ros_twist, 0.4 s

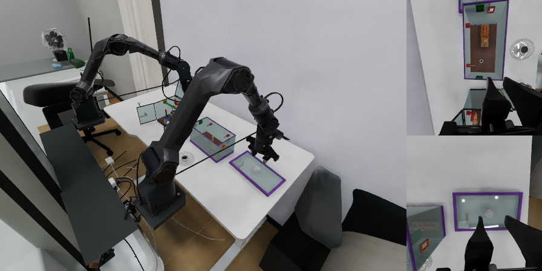R 420 -378 93, 23 6 -97, -7 -99 -8, 47. L 376 -25 172, 8 -27 -96, -99 6 -10, 27. Camera -149 -625 653, 55 57 -61, 72 -69 0

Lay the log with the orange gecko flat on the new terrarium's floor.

right_twist: {linear: {x: 0.000, y: 0.000, z: 0.000}, angular: {x: 0.00, y: 0.00, z: 0.00}}
right_gripper: {position: 0.048}
left_twist: {linear: {x: 0.016, y: -0.154, z: -0.097}, angular: {x: -0.40, y: 0.17, z: 0.08}}
left_gripper: {position: 0.024}
